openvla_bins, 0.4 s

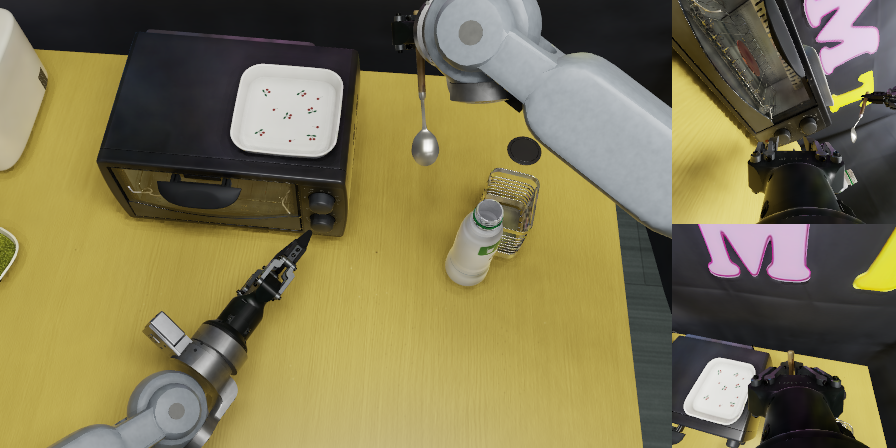R 102 -240 850, -5 -27 96, 100 -9 3, 11. L -53 23 980, 51 -70 50, 44 -29 -85, 47. Camera 995, 0 -45 -89

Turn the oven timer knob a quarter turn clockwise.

58 116 114 125 104 82 1 134 134 137 120 163 96 140
